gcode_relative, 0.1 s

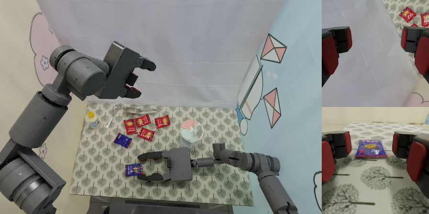R 320 139 37, -9 98 -19, 100 10 1, 92. L 574 115 535, 50 -29 -82, -65 50 -57, 106. Camera 37 11 1261, 49 3 -87, 6 -100 0

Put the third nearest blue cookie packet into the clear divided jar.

T1 G91 G1 X0.3 Y0.9 Z0.1 A0.0 B0.0 C0.0 S89.5
